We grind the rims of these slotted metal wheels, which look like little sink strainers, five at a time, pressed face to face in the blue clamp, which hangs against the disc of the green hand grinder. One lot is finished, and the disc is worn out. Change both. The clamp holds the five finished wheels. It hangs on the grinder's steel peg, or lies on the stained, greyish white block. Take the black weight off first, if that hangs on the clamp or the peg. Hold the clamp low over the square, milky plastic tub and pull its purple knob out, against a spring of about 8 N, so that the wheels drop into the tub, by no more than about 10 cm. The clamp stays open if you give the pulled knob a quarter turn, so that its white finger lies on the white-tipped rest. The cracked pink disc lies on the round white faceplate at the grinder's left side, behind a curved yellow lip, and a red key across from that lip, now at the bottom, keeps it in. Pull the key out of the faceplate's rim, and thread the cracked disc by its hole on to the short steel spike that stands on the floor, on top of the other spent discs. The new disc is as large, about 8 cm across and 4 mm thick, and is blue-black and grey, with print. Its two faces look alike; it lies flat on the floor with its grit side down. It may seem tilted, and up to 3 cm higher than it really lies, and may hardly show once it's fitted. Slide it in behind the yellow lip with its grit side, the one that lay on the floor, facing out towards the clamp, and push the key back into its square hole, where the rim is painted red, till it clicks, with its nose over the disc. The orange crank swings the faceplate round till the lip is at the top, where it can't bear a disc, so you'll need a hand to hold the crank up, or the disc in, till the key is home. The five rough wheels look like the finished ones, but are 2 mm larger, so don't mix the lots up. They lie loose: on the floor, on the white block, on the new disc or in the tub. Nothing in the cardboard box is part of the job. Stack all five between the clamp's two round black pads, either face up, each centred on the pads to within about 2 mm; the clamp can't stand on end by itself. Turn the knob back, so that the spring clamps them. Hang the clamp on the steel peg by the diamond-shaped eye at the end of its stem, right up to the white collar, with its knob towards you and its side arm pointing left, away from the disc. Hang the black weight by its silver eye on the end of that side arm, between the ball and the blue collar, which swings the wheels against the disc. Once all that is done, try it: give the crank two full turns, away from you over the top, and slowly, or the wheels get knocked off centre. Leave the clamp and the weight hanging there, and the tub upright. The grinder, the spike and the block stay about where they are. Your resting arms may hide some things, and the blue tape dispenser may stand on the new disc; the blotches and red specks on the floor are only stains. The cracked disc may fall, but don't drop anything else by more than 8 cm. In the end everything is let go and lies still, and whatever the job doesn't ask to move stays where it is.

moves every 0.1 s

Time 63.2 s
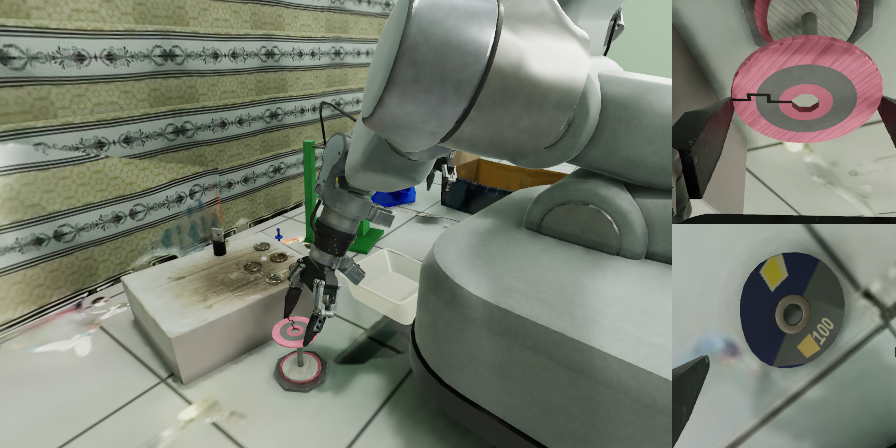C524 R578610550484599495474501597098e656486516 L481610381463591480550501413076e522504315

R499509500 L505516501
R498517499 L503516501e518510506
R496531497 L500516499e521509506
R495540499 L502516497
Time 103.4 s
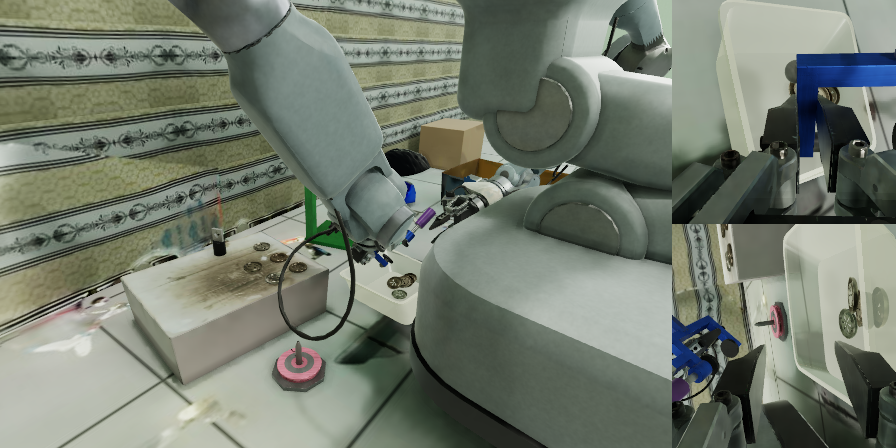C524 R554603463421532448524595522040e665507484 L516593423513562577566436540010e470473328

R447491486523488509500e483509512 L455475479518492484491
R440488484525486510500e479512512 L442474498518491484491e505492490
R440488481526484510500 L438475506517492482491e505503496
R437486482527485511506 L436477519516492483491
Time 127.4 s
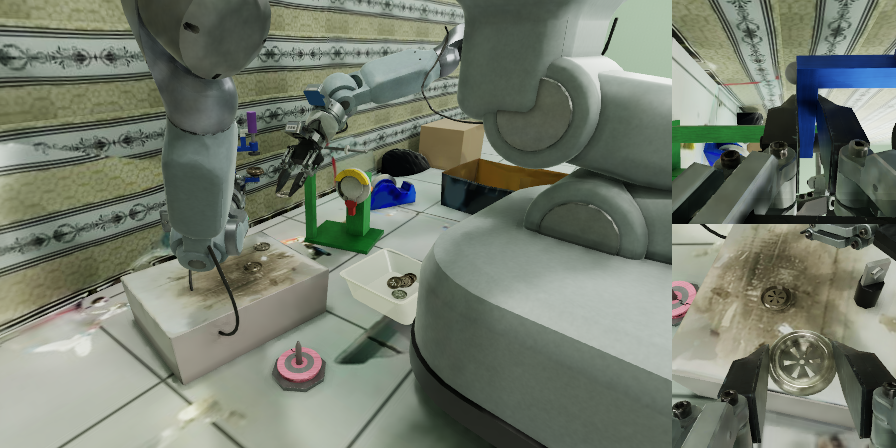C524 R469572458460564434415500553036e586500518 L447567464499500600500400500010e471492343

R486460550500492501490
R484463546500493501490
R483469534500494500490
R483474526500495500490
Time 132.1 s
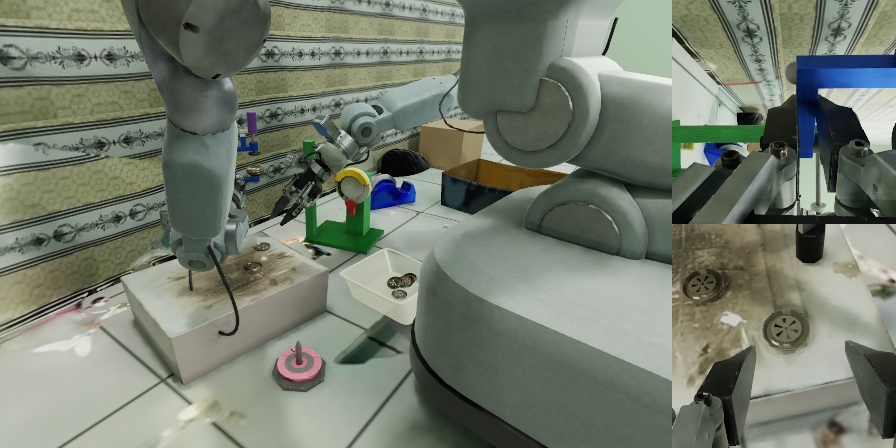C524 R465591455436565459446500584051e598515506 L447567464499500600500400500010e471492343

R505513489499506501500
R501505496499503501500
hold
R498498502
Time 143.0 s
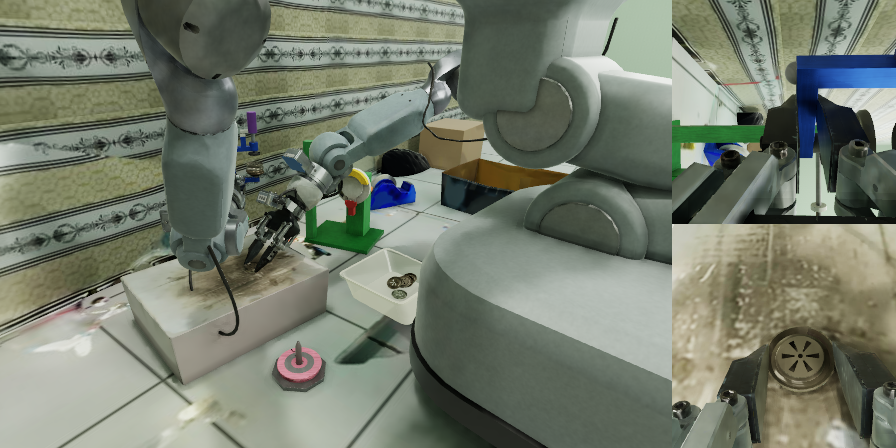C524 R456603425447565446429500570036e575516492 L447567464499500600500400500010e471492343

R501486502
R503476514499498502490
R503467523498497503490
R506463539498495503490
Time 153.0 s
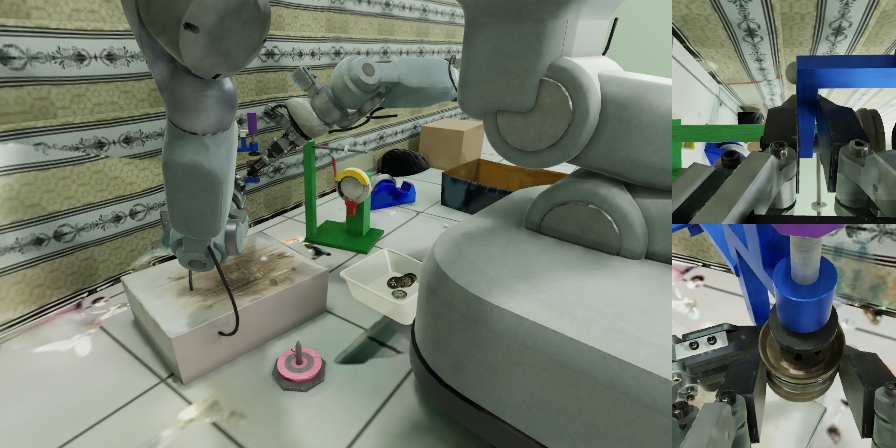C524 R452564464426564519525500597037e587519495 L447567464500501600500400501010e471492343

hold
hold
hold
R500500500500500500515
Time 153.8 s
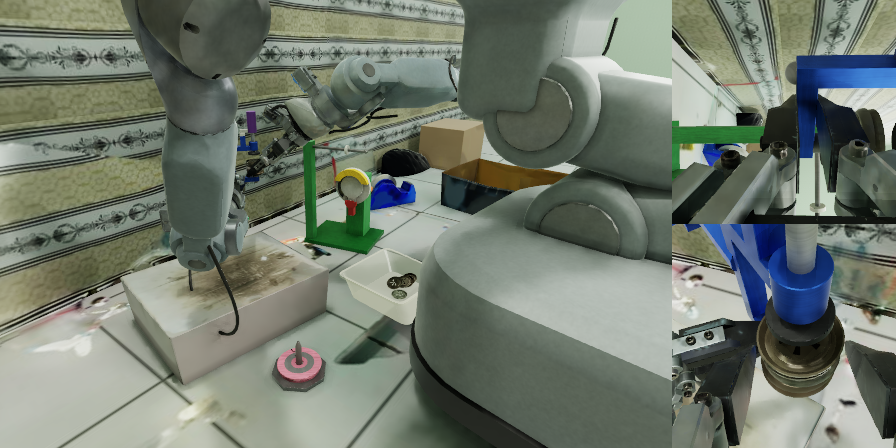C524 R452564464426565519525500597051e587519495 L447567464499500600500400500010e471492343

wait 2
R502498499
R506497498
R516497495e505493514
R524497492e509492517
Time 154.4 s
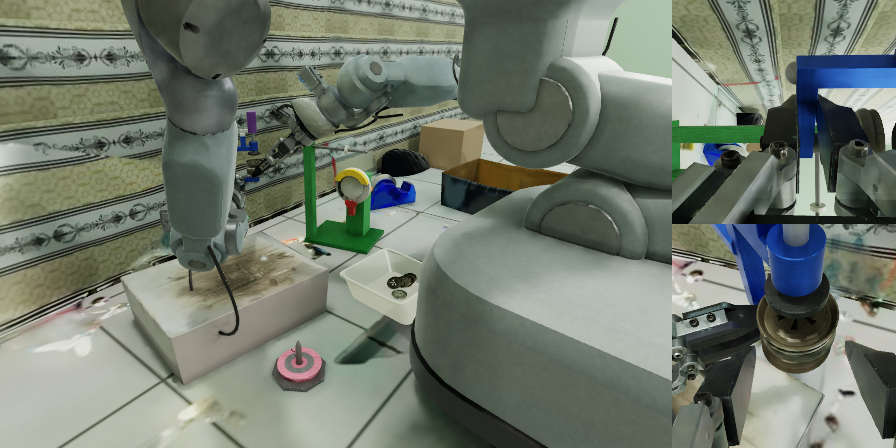C524 R457564464427565520526500597051e588519497 L447567464499500600500400500010e471492343

R523491493
R519486492
R510476495499500501500
R503467498499500502500e493487516
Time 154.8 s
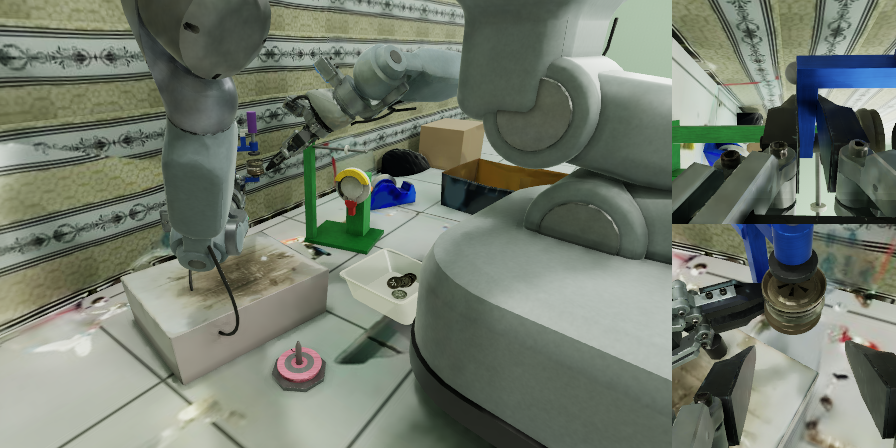C524 R463558461427565519526500597051e591517501 L447567464499500600500400500010e471492343

R496452502500500504495e485481521
R493442504502499504495
R493444500500499502495
R492448499499499500500
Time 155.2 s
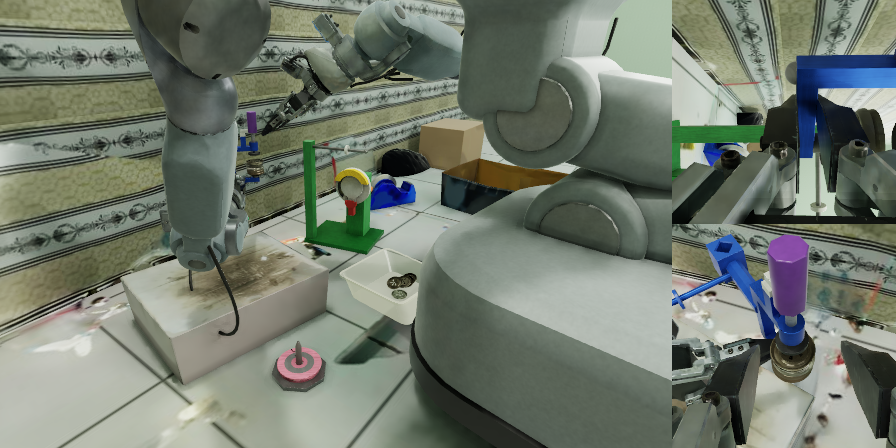C524 R462539462426564519525500597046e585511506 L447567464499500600500400500010e471492343

R491463500e474478512
R488473501500501500500e473474516
R484494505
R479508505
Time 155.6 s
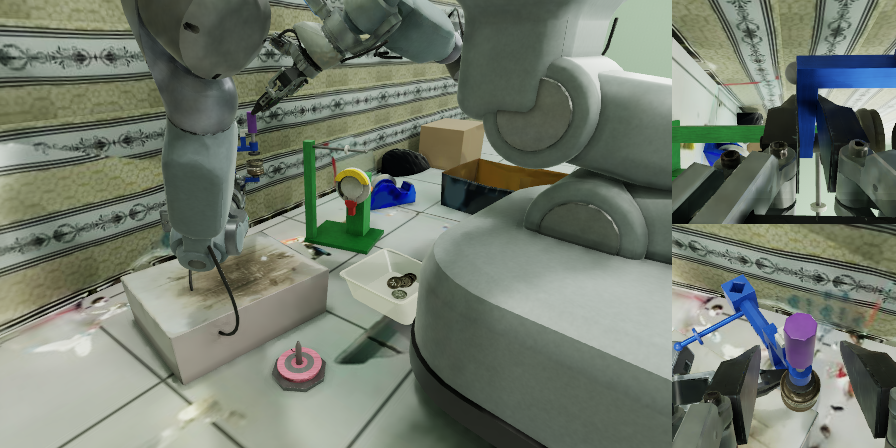C524 R457532463426564519525501597046e576504510 L447567464499500600500400500010e471492343

R485515506e489483510
R488510504e487478513
R493503504
R497502503
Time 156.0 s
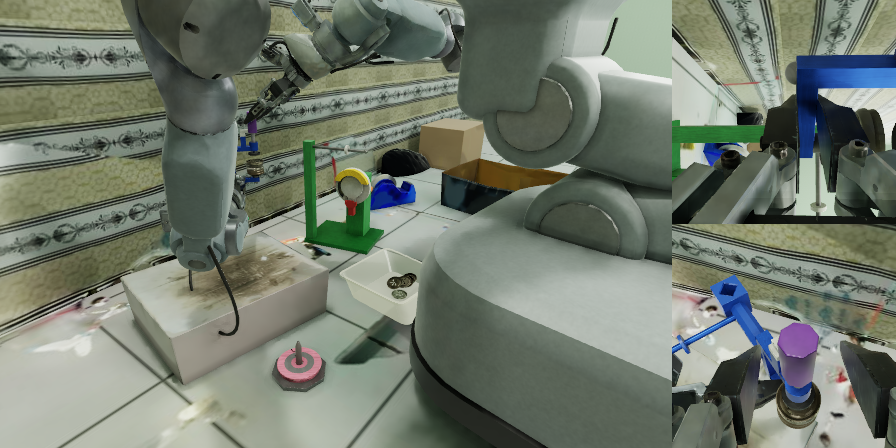C524 R453536464426565520526500597046e573499512 L447567464499500600500400500010e471492343

R499500500500499500463e495487508
R498499500500500500463e493484509
R498498502501500501473
R499499501501500501489
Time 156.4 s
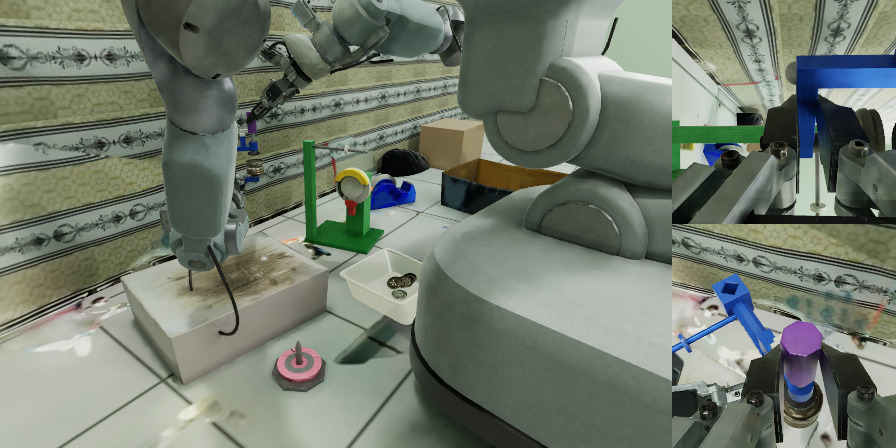C524 R453536464426565519525500597020e572496514 L447567464499500600500400500010e471492343

R499499501500500500489
R500499501500500500489
hold
hold
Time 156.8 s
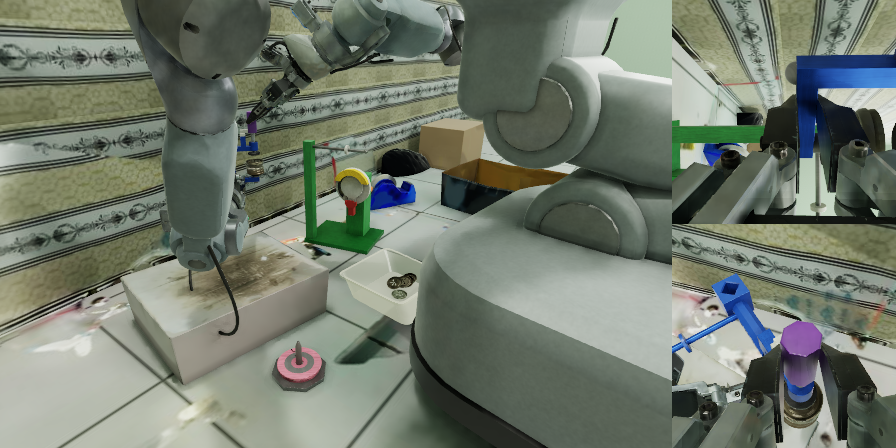C524 R453536464426565519525500597020e572496514 L447567464499500600500400500010e471492343

hold
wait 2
R499496501
R499494501
R499492500
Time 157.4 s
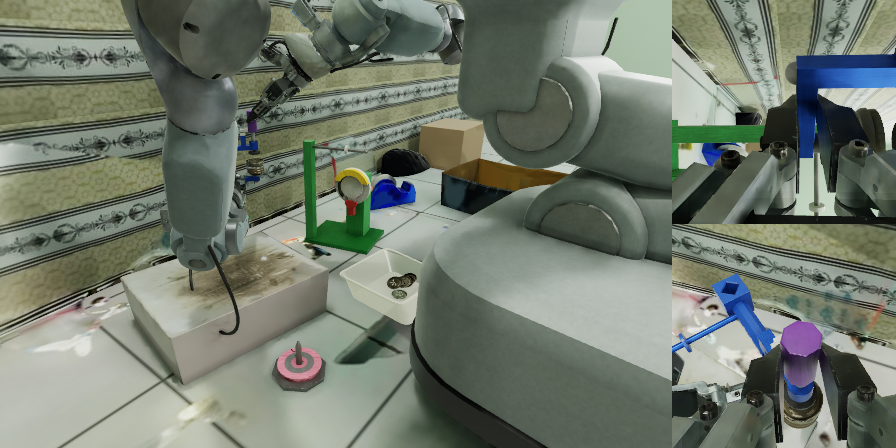C524 R453536464426565519525500597020e572495515 L447567464500500600500400500010e471492343

R499490500e494488506
R499491500500495501490e500481514 L499502499
R498492499500489501490 L499503499
R498494499500482501490 L499504499
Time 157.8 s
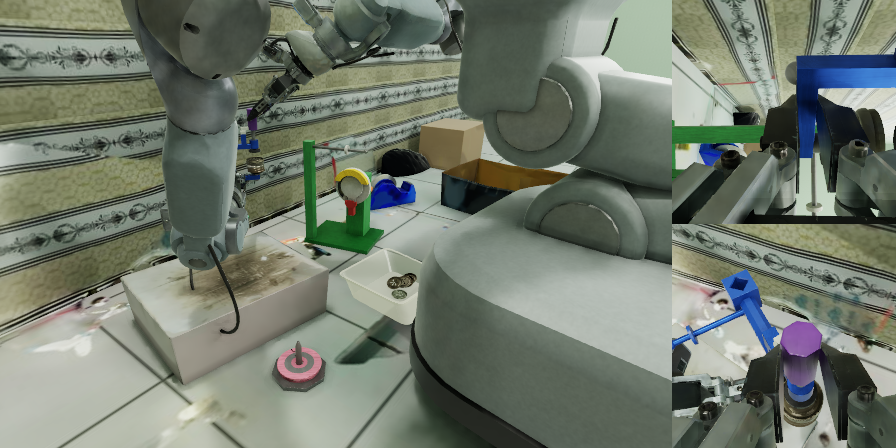C524 R453535464425566511514500599020e573488521 L447566464500499600500400499010e471492343

R498494498500477501490 L499504499
R499494498500474501490e518456530 L500503499
R499494498500473501490e513451527 L500503499
R499494498500473501490 L500503499
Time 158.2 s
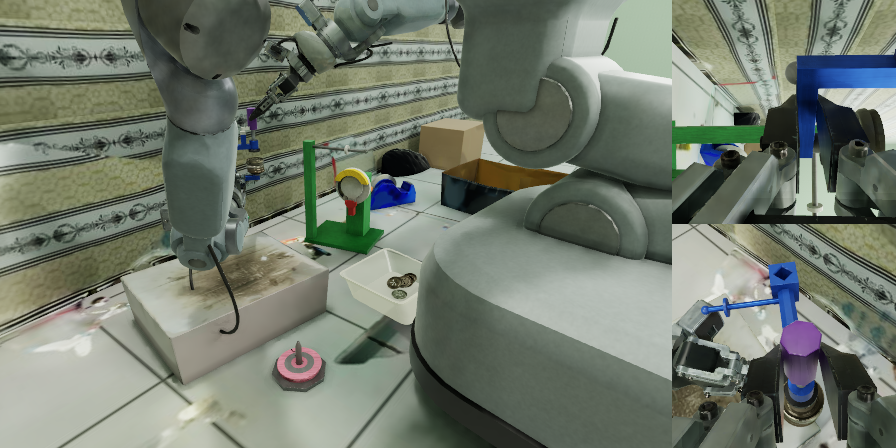C524 R454534463426565482477500597020e580473531 L447566464500499600500400499010e471492343

R499495499500473501490 L500503499
R498496499499473501490 L499503499
R498496499499474500490e489466503 L499503499
R497496499499474500490e482471499 L499503499
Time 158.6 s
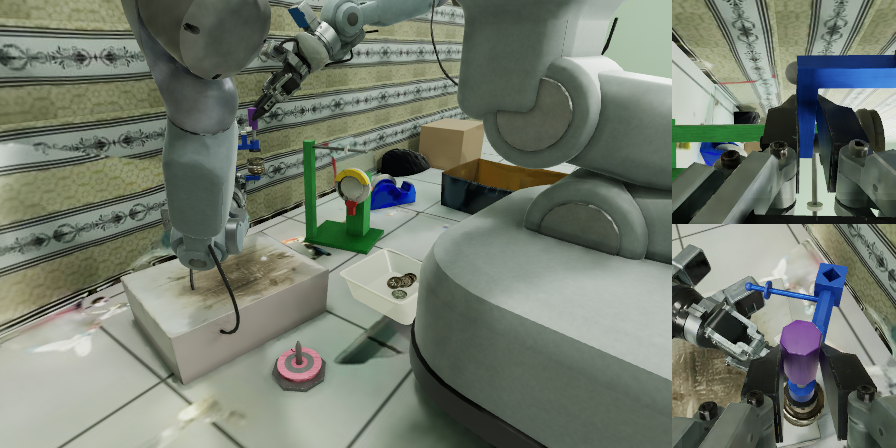C524 R454534463439565455441500581020e579461534 L448566465500499600500400499010e471492343

R497495499500473501490 L498503499
R497495499499473501490 L498503499
R497495499499473500490 L498503499
R497495499499475500490 L498503498
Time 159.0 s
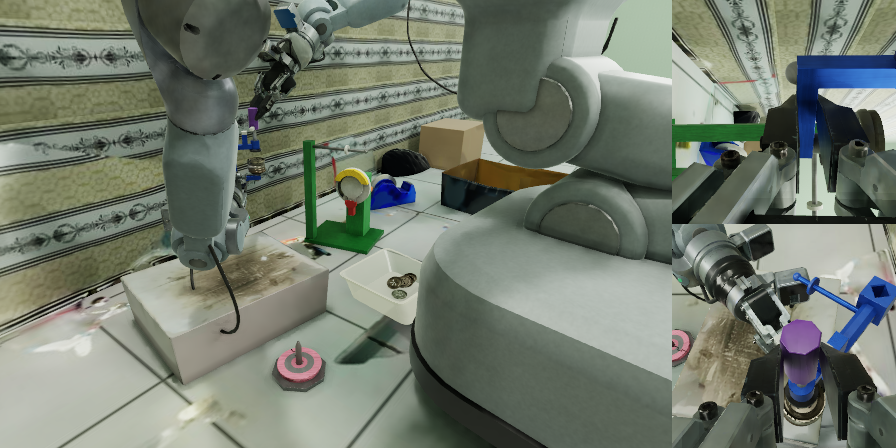C524 R455534463461565435414500552020e568455530 L448566465500499600500400499010e471492343

R496495499499476500490e464506478 L498503498
R496495499499483500490e473510481 L497503498
R495495498498490500490 L497503498
R497501498498495501490 L498503498
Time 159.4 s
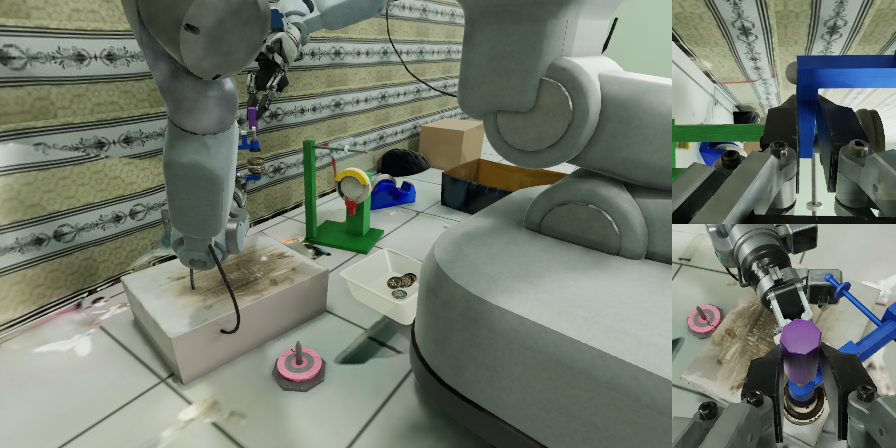C524 R455535463477566428405500531020e558457523 L447566465500499600500400499010e471492343

R497506498 L498503498
R498509497 L499502499
R499511497
R499509498
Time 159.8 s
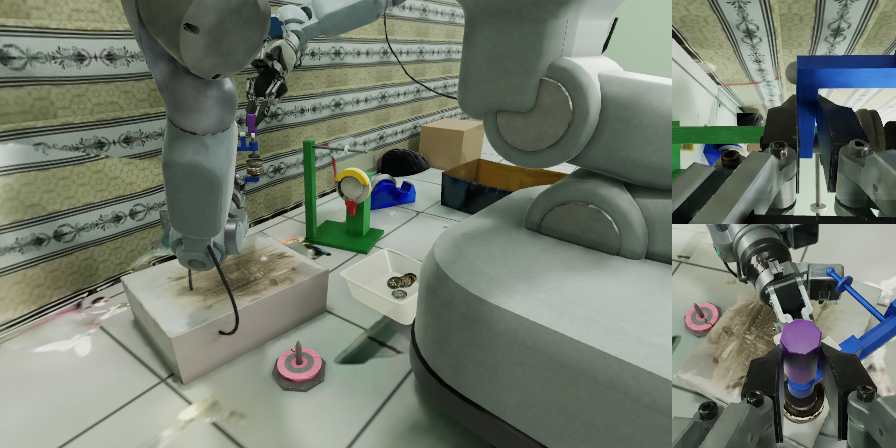C524 R454538463477565428405500531020e557460522 L447567464499500600500400500010e471492343

R499506498
R499503497e501510498
R500501497e502510499
R500498497498500500526
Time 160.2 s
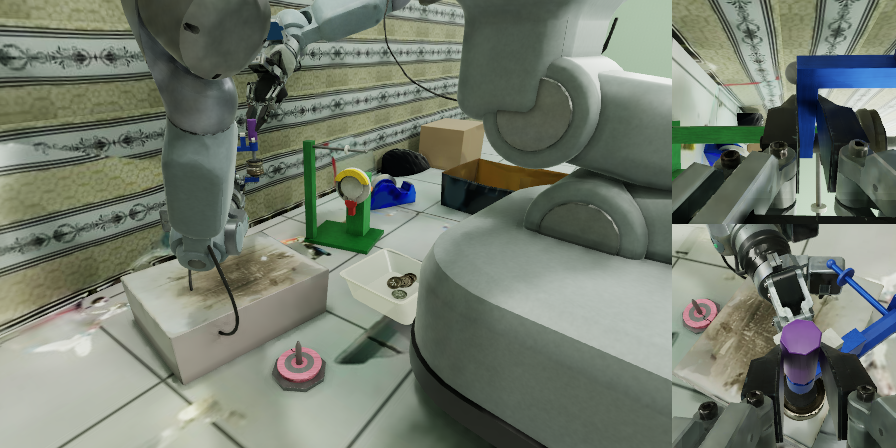C524 R454540463477565428405500530022e557463521 L447567464499501600500400501010e471492343

R500498498498500500526
R500499498499500500521 L500498501
R501501498499500499506 L500496502
R501501498 L500496502
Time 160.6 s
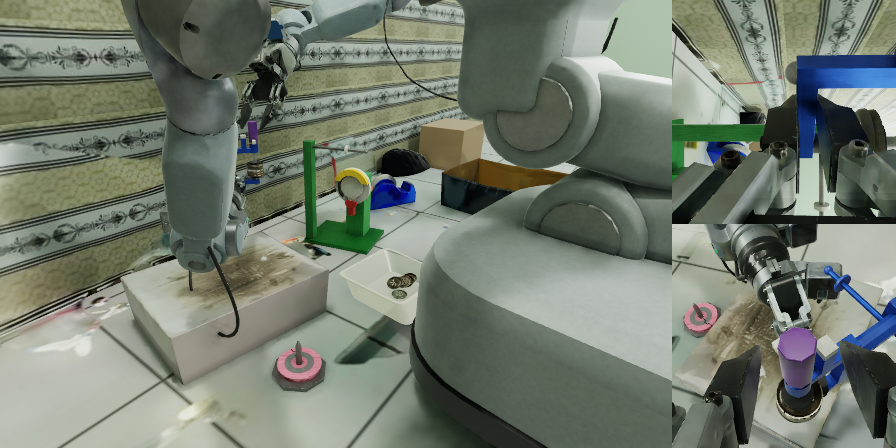C524 R454539462477565427405500530045e557463521 L447568464499501600500400501010e471492343

R500501498 L500496502
R500500498 L500498501
L499498501
hold
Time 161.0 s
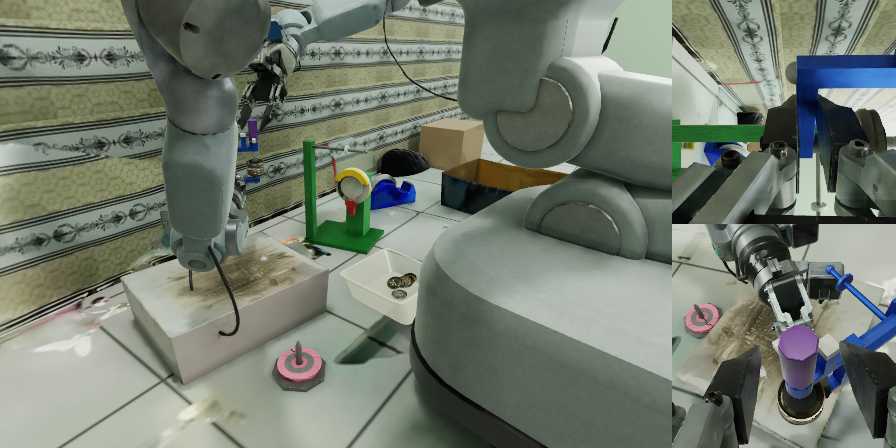C524 R454539462477564427405500530045e557463521 L447567464499500600500400500010e471492343

hold
hold
hold
R502495506
R504490511
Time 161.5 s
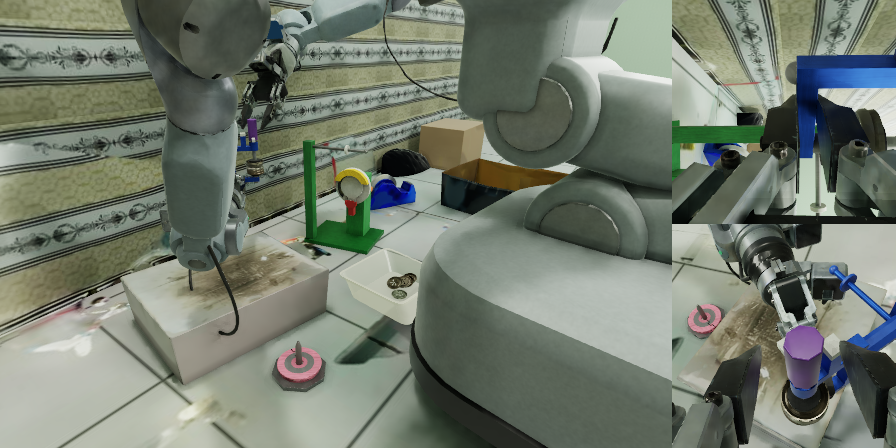C524 R455539462478564427405501530045e557463521 L447567464499500600500400500010e471492343

R506483522
R508478528501500501500
R512487531504501502500 L506502502500501503491
R516497530507501503500 L512504505501502507491
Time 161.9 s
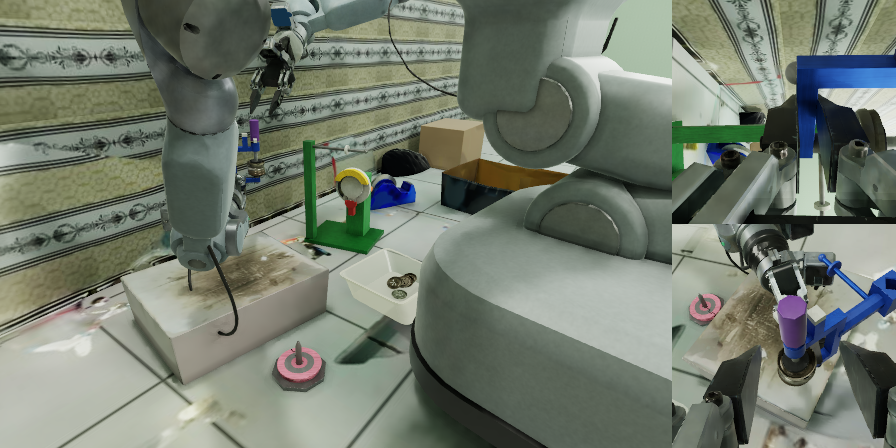C524 R459533474476566429405498531045e564458527 L448567465500500600504400500010e471492344

R526509533510501503500 L523506509502504512491
R532513537512501504500e542496522 L531509511502505515491
R540517541513502504500e551498523 L540511511503506521491
R543517538512502505500 L546512511505507526491
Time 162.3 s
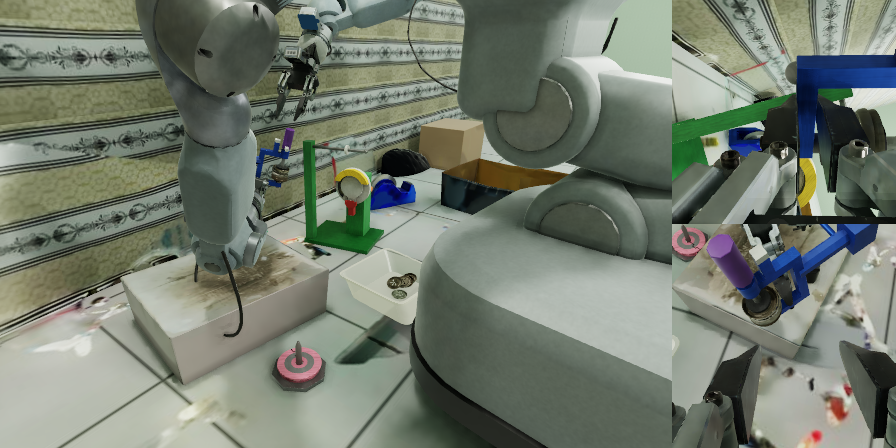C524 R472539491469576443407487533045e581456535 L461570469509497600531405495010e472497347

R547520537512502505500 L549512509505509528491
R547520537512502505500 L547511508505510529491
R548522535511502505500 L544510508505510530491e506511507
R548523533510502505500e557507504 L543509511505509530491e505509506
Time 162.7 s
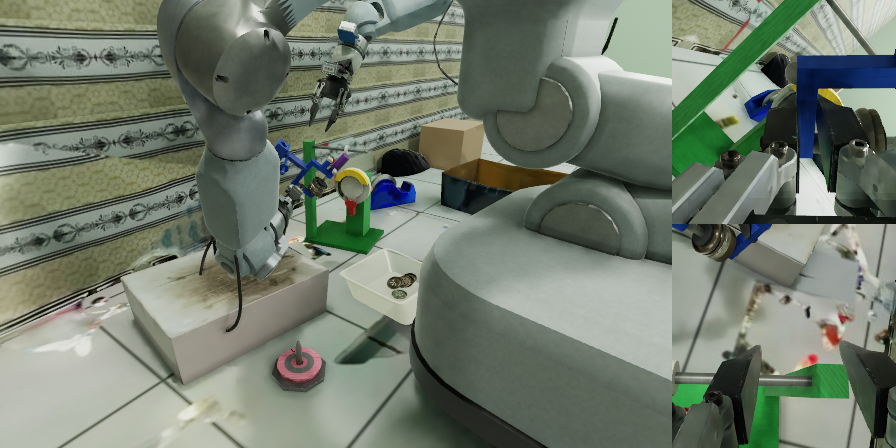C524 R490548508461582459409474533045e603454540 L481575473525498597567428481010e474501352

R548527532509503505500e557512500 L541508514505508529491
R546529530508503505500 L544507516504510529491
R545532529507503505500 L545506524503510530491
R545535530507504504500 L545505530502509530491e500504508
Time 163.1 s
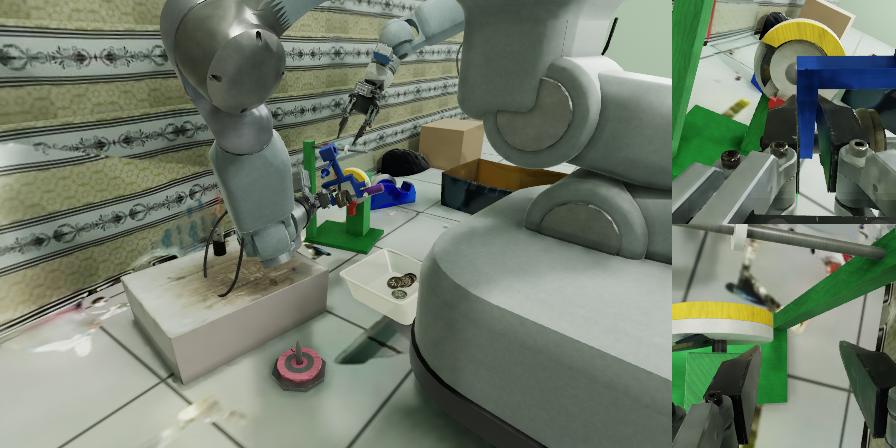C524 R508560522453584471413463534045e623457539 L498580480537509592588465468010e472501356

R544540530507504504500 L544503536501508527491e504508508
R541542529506504504500e533514490 L539502539501505523491
R537546527505504503500e525517490 L532501535500504518491
R532546528505505504500 L527500531499503513491
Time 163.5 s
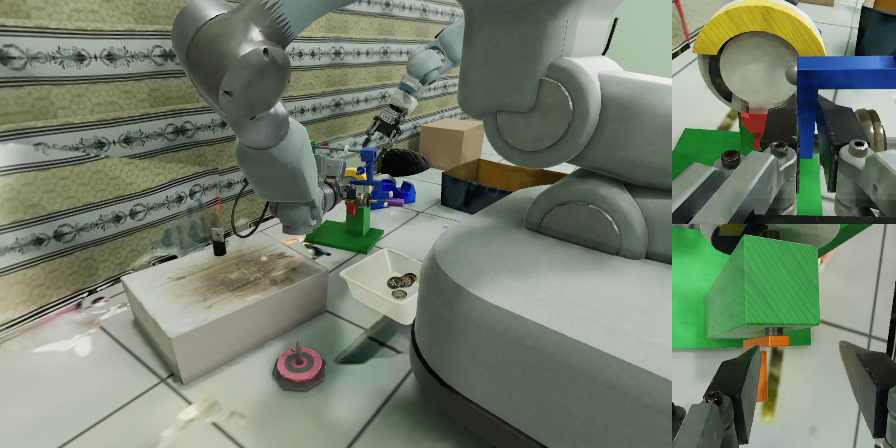C524 R522577534446582482418454534045e635462536 L512583494539523589592494461010e473504361

R524540523505504503500 L517500521499502509491e505508509
R522537519504503501500 L513499515500501505491e506508505
R513525512 L505499507
R508517508501501501500 L504499502
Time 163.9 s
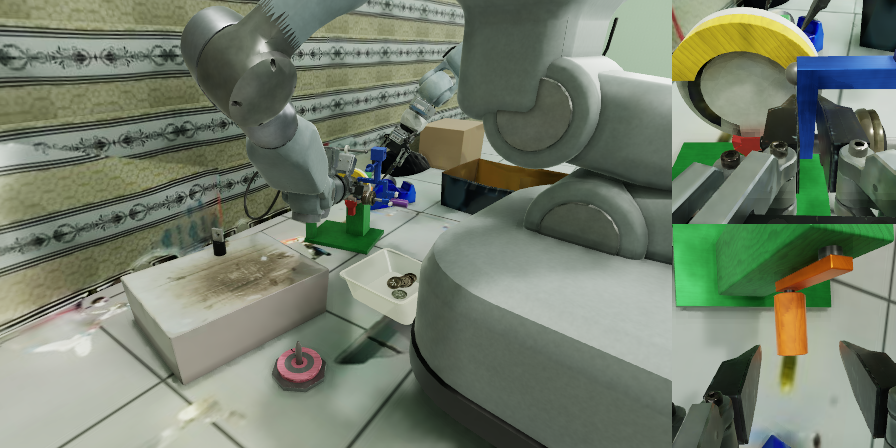C524 R529589541444582487420451535045e636466535 L516583499539526588592500460010e474506363

R503508505 L502500500
R503504501
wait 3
L498499502
L494499503
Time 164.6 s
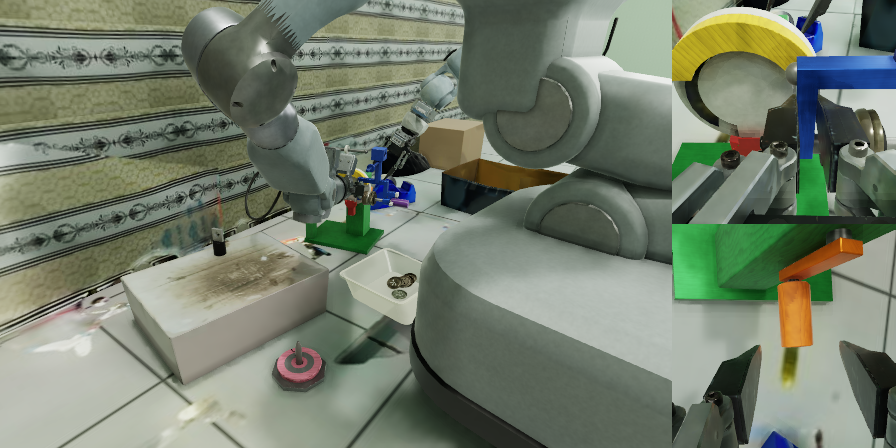C524 R529591542443581488421450535045e636467534 L516584499539526588592500460010e474506364

L491499505
L488498506
L488498506
L488499505
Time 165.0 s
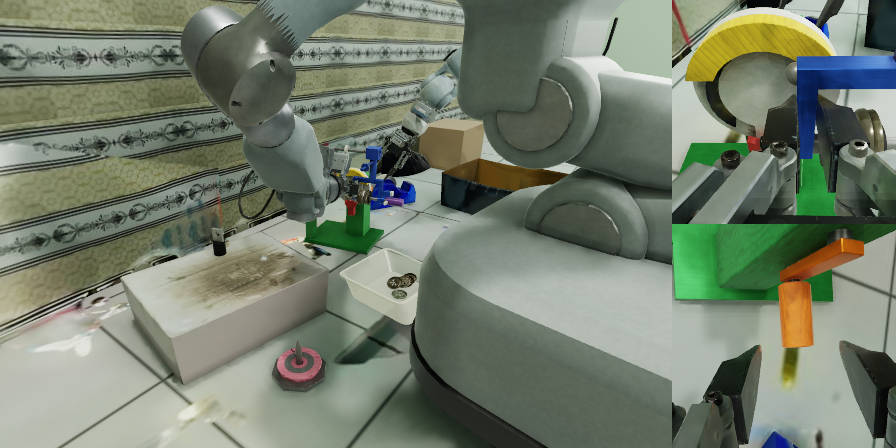C524 R529591541443581488421450535045e636467534 L512583501539526588592500460010e473506365

L485499507
L482499509
L479499510
L478499509
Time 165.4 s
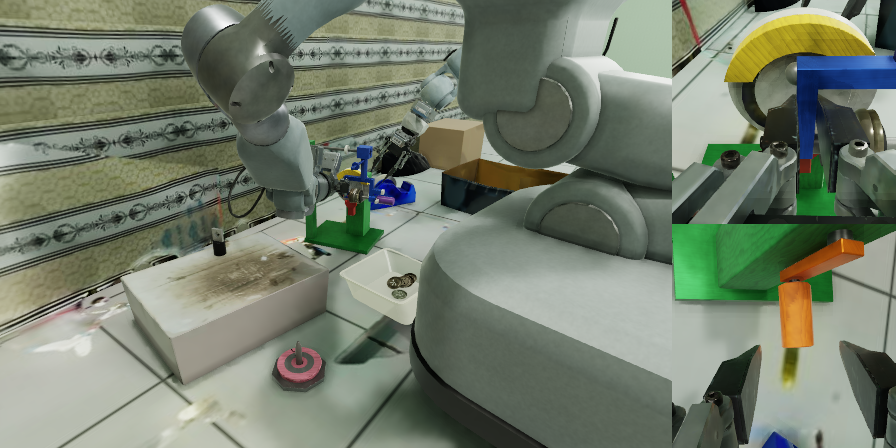C524 R529591541443581488421450535045e636467534 L506583504539526588592500460010e473506367

L482500508e503504504
L486501507501500500491e505506504
L491503505502500500491
L492504503
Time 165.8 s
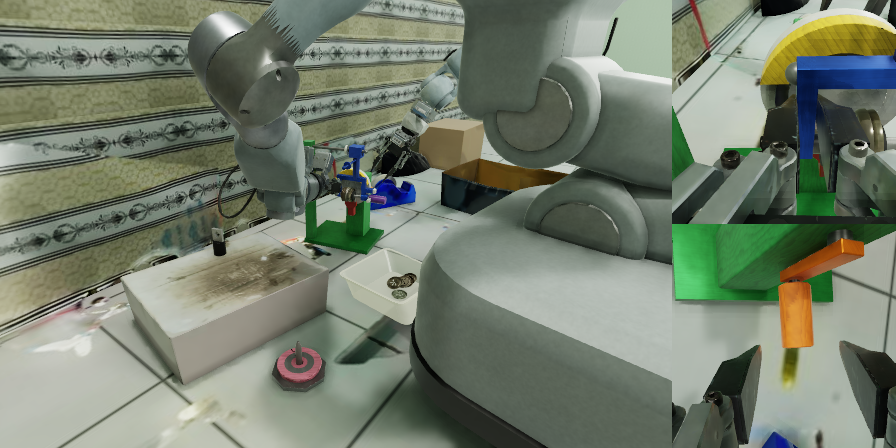C524 R529591541443581488421450535045e636467534 L502584506539524589591501459010e474507369

L494502502
L496501501
L497501501
L497501501
L497501501
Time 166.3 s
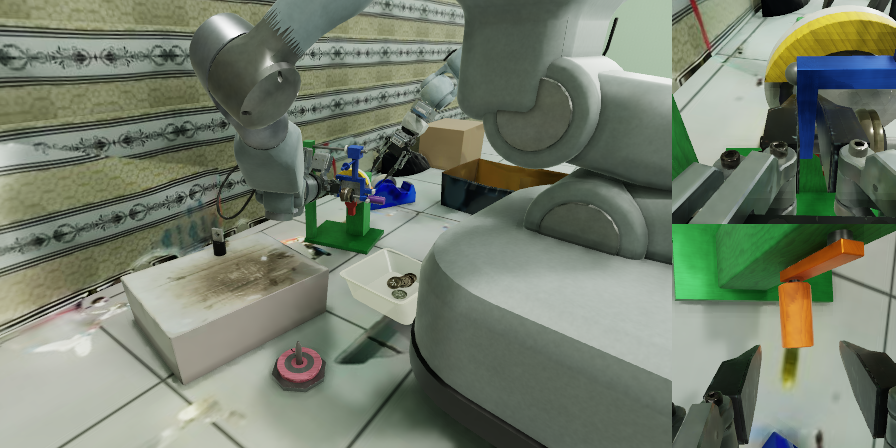C524 R529591541443581488421450535045e636467534 L502584507539524589591501459010e474508370

L498501500
L499500500
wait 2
L499501500500499499519
L499501500500499499519
